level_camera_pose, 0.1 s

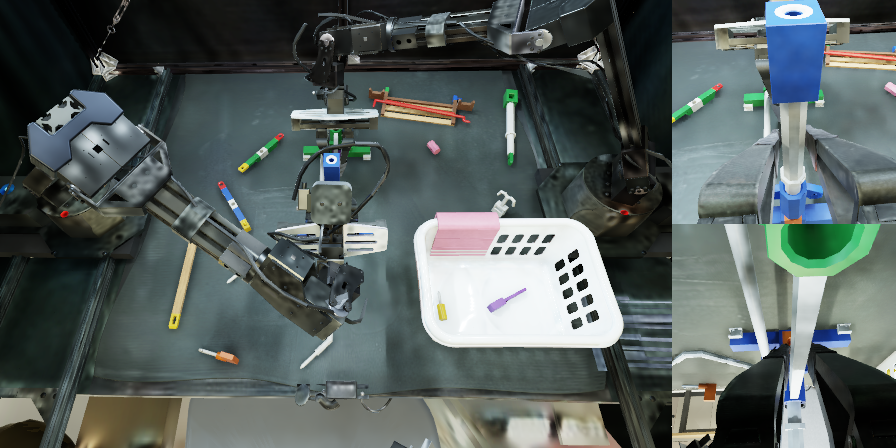R -13 600 454, -1 86 -50, 100 0 -1, 8. L -15 519 348, 1 24 97, 100 -2 -1, 14. Camera 674, -2 87 50, 100 2 0
R497650363499586450600500499008 L496630337501524597600498499014

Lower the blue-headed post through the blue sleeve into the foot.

R497650363499586450600500499000 L496631337501525597600498499000
